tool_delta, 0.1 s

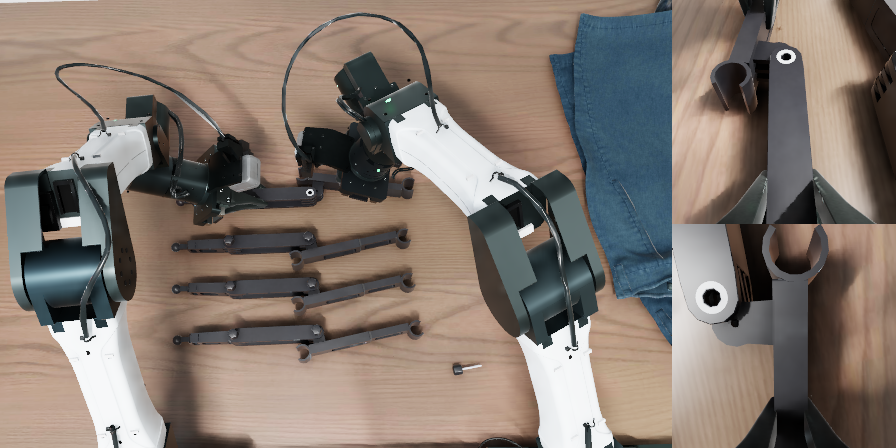R -1 880 381, -32 95 5, 14 0 99, 11. L -133 881 360, 81 58 2, 3 -1 -100, 19. Camera 907, -2 94 34, 100 2 0

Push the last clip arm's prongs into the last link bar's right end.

R500499497500500499489 L497499498501499499492
